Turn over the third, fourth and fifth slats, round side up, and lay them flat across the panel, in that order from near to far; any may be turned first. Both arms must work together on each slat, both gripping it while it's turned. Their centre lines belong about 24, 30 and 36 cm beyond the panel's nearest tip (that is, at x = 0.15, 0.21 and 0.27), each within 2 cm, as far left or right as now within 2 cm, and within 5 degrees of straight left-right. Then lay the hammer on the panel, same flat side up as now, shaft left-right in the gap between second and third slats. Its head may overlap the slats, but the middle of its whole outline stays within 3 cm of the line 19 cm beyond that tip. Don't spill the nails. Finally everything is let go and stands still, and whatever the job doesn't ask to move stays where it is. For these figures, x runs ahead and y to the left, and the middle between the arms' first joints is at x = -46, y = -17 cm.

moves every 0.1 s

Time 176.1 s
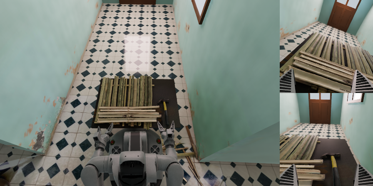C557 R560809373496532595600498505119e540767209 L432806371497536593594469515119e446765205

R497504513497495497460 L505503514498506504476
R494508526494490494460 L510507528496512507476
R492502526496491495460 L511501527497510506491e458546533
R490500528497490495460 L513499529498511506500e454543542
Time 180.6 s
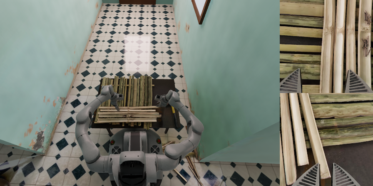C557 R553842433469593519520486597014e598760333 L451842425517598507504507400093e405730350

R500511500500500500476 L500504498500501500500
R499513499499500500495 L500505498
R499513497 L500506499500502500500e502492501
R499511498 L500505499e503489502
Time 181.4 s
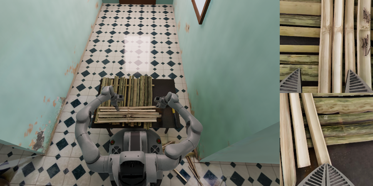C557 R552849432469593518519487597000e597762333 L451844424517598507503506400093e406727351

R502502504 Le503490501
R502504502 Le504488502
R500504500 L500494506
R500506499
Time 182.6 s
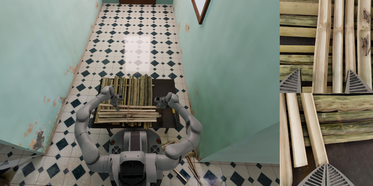C557 R553851433469593519520487597000e597762333 L451844424518598507502506400093e407724352

hold
hold
hold
hold
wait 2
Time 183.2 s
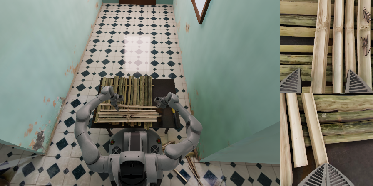C557 R553851433469593519519487597000e597762333 L451844424518598507502506400093e408724352

L500500505500502500460
L500500510500504500460
L500501506500503500460
L500502500500501500460
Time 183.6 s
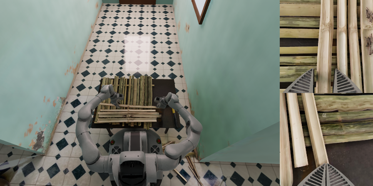C557 R553851433469593519519487597000e597762333 L451843427518598507499507400040e410724353

L499502498499500500469
L499502498499500500480
L499502498499500500480
L499502498500500500480
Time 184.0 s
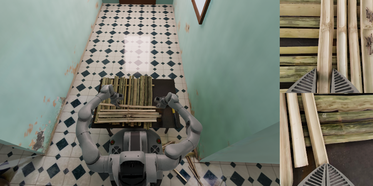C557 R553851433469593519519487597000e597762333 L451843427519598507499507400029e410724353

R496488500499498500500 L499501498
R492475499498496499500
R486475504498493499526 Le506494502
R479483505497490499526 Le507493502
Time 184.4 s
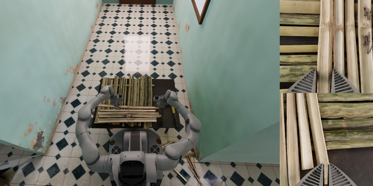C557 R549846431469595511512492599015e594759337 L450845425518598506499506400029e410724353

R476490504496489500540 L502494506
R474492505496489500529 L502499502
R484494506498493500516e487486517
R488494506499495500527e492485512 L500497499
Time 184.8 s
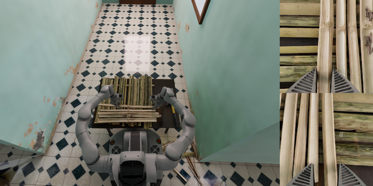C557 R542846429469595500499499600056e587757344 L450844426518598506499507400029e411722353

R492490510501496500524 L500491500
R492493507501497500512 L500487500e503486500
R497496504 L499487499e504486500
R499496504e502490503 L502485504
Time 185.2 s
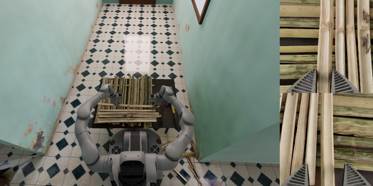C557 R539846430470595499496500600073e585755346 L450839427518598507499507400029e411718353

R500497503e504488502 L502489501
R500491509 L501493498
R501497503 L499494498
L498495498
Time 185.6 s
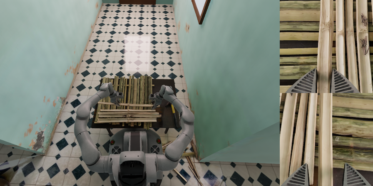C557 R539844432470595500496498600073e586752347 L451836427519598507498507400029e411716353

L498495498e505491500
Re503489502 L498495499e506490501
R500500500500500501460e503490502 L501492503
R501495505501500500460 L501496502
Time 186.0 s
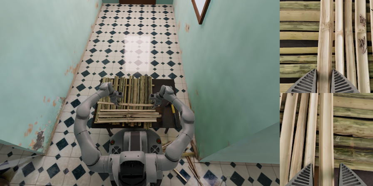C557 R539844432469595500496498600042e586750347 L450834427518598507499507400029e412714353

R500500500500501500460 L500500500
R500503497499500500479
R500503498499500500480
R500501499500500500480
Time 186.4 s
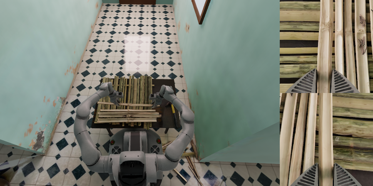C557 R539844432469595500496499600030e586750347 L451834426519598506499507400029e412714353

hold
hold
hold
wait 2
R500496505508501499490 L500496505508500500490
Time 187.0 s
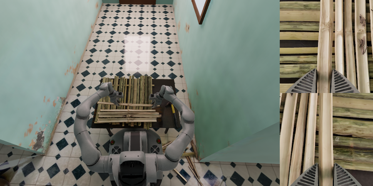C557 R539844433470595503497496600030e588750346 L451834427518598509499509400029e410713352

R500491510516502499490 L500492510516501499490
R501487509518501499490 L499490508518501498490
R501487509518501498490 L499491506518501497490
R500488508519500498490 L499492505518501497490
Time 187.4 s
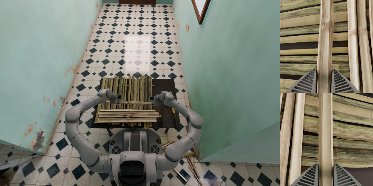C557 R540839438472593525498473596030e599749338 L451833433520593531498532405029e397710345

R500488507519500497490 L499493504518501497490
R500488507519500497490 L499495503518500497490
R500488507518500497490 L498497503518500497490
R499490505518499497490 L498499501518500497490e474523478
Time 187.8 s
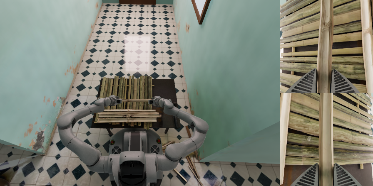C557 R540831445475581554497444583030e606751328 L451830438524577559499561421029e385715335

R499491505518499497490 L498500501518499497490e478526480
R499494503518499498490 L498504498517499497490
R499494503518499498490e506518478 L498502499517499497490
R500496501518500498490e504519479 L499502498517500498490
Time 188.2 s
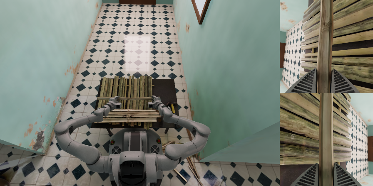C557 R540824449477563574494423563030e609756321 L451828442526557578502581441029e379725329

R500500499518500499490 L499503498518500499490
R500500500518500499490 L499503498518499499490
R500500500517500500490 L499503498517499500490
R500502499517500500490 L499503499517500500490
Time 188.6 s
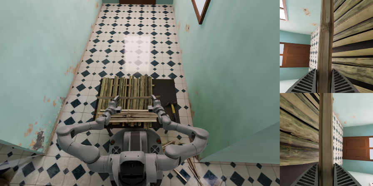C557 R540820451477539589495408539030e609763315 L451825445526532591503594466029e379735328

R499502499518500500490 L499503500517500501490
R499504498518500500490 L499505499517500501490
R499504499518499499490 L499505499517500501490e512539502
R499504498517499499490 L499506498517500500490e514542500
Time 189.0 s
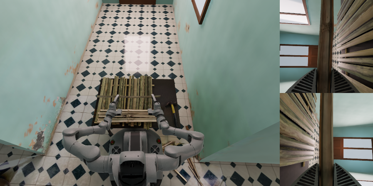C557 R540817452476512596495401511029e605772312 L451822449526506596502600494029e383748330

R499506497517500500490 L498510495517499500490
R500507498517500500490e474536493 L499509496517499501490
R500505499518500500490e468538492 L500508497518500501490
R500510495509501500490 L500511497506500501514e508529490
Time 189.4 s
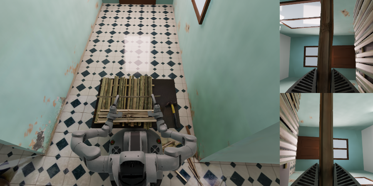C557 R540815452476488596495401487029e596784310 L451821450526482595501598519029e391761331

R499511496 L499512498495499500514e491510484
R499503499 L498510494487500500512
L497509496482500501500
Re497506493 L495499500482499501500
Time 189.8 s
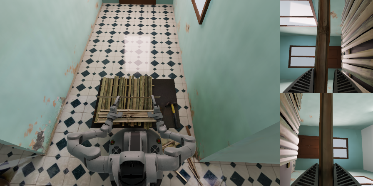C557 R540817452477488597495401486029e595786309 L452826447526500596502600499041e384757327

Re496507492 L494497501481499500500
R498505496 L494497500481499500500
L495494500482499501500e484472490
L496495500482499501500e487474491
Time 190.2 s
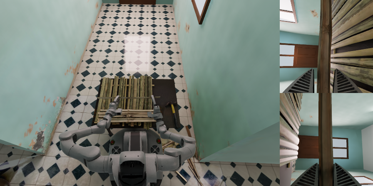C557 R540817451477488597495401487029e594787308 L451827446526524593502597474041e378746324

L496498498481499501500
R500498501 L496495499482499500500
Re496506493 L496491501483499500500
Re496507492 L497493502482499500500
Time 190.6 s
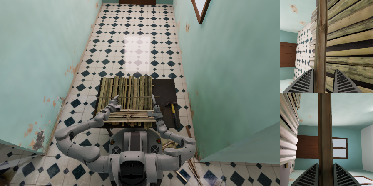C557 R540816452477488596495401486029e594788307 L450827442525553581503583445041e376734324

R500505497 L498494501481499500500
L499493504482500500500
L500493504482500500500
R502499501 L502493504482500500500
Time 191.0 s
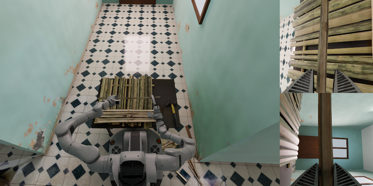C557 R540817451477488597495401486029e593789306 L449827440525574563504564423041e379726329

L503493504482500500500
L503494504482500500500
Re496505495 L504494504482500500500e526492525
Re496505495 L505494504482501500460e531493527
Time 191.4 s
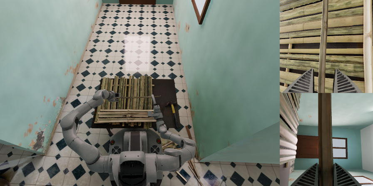C557 R540816452477487596495401486029e593789305 L449824440525586544505544410041e386721337

R499505498 L504500501481501500460
L504498502489500500480
R500498501 L505497503498500500493
R500498501 L504499499500501499493
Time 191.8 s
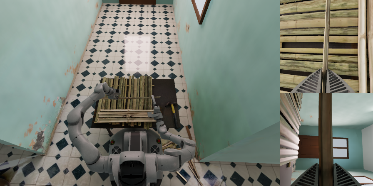C557 R540818451477488597495401487029e593790304 L449824440525592529505529404007e395719345

R499498501 L503499499500501499493
R499498501 L503499499
L503499499
L503499498
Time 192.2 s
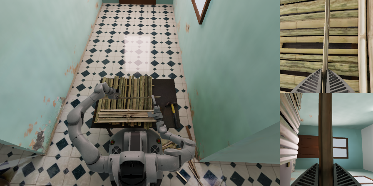C557 R540817452477488597495401486029e593790304 L449824440525592529505529404007e395719345

L502500499
L502500499
R498500499498499501514 L502500499
R498500499495499501513 L502500499
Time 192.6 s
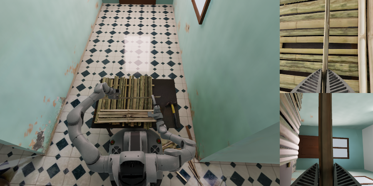C557 R539818452476490597496401489035e594789304 L450824440526592529504529404007e395719345

R499501499488499501511 L502500499
R505500501483501500500
R507495502482501500500
R507494502482501500500
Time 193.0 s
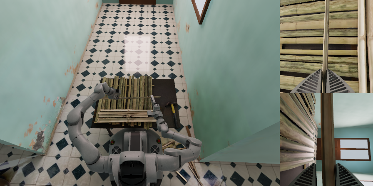C557 R538821451475515596496401514040e602781304 L450823440526592529504529404007e395719345

R507494501482500500500
R506493501482500500500
R506493502482501500500
R506492503482501500500
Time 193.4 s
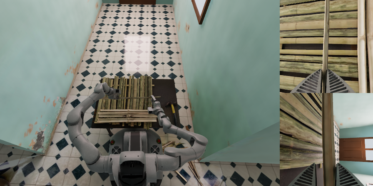C557 R539823450475541587496409542040e608771308 L450824440526592529504529404007e395720345

R505491503482500500500
R505490504483500500500e500488517
R503490504483500501500e496491521
R501498500481500501500
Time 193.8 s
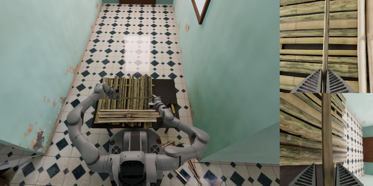C557 R540823449475564572496425566040e607766316 L450824439526592529504529404007e395720345

R501493503482500501500
R500489507483500501500
R500490507483500501500
R499492505482500501500
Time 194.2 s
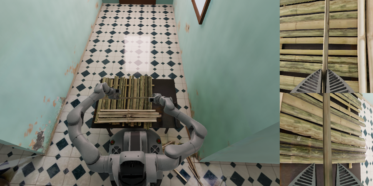C557 R540824448475582552496446584040e602761328 L450824439526592529504529404007e395720345

R499492505482500501500
R498491505482500501500
R497492505482500501460
R496492505482500501460
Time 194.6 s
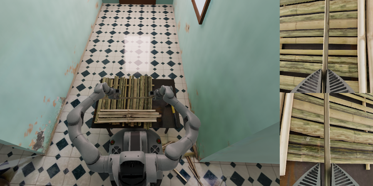C557 R541825447475593527496471596015e592755341 L450824439526592529504529404007e395720345

R496492505490500501481
R496492505498500501490
R497497501500500501491
R497498500500500501491
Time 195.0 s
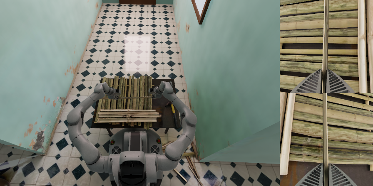C557 R541823448475594522496476597009e587753346 L450824440526592529504529404007e394720344

R498498500
R498499500
R498499500
R498499500
R498502504507500501491 L501503503506499500493
R498506508514499501491 L501507507513499500493
R499518508515499501491 L502517508516501500493
R499526510515500501491 L502523510516501500493
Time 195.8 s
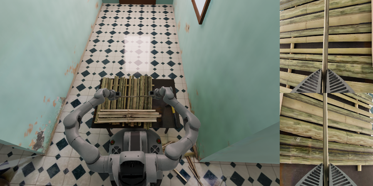C557 R540825453473589537495460592009e593757340 L449826445525586544505545411007e389723340

R499531512516500501491 L502528510515500500493
R499532512516500501491 L502530511515500500493
R499522504508500500491 L502522504508501500493
R499520502507499500492 L503520502508501500493
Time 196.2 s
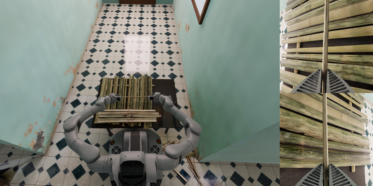C557 R540835459473580554496443582009e596766331 L449837451524576560505561421007e386732337

R499517510512500501492 L503517509512501500493
R499520504509500501492 L503520503509501500493
R500517502509500500492 L503517501508501500493
R500513503509499500492 L503513503509501500493
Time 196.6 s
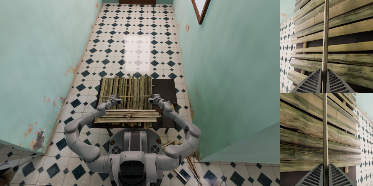C557 R540839464472568567497429571009e597772325 L449842456523564573504574433007e386739336

R500514501507499500492 L503514500508501500493e499521494
R500511501506500500492 L503511499506501500493e500518495
R499510500505500500492 L502512497505500500493
R499508500506500500492 L502509499505500500493
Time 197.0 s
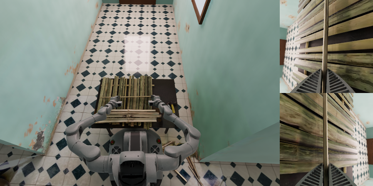C557 R540842465472562573497423564009e597775322 L449846458523557579504580441007e386746334

R500507500506500500492 L503508500505501500493
R499508499505500500492 L502508500505501500493
R500507499 L503508499
R500507499 L503507498
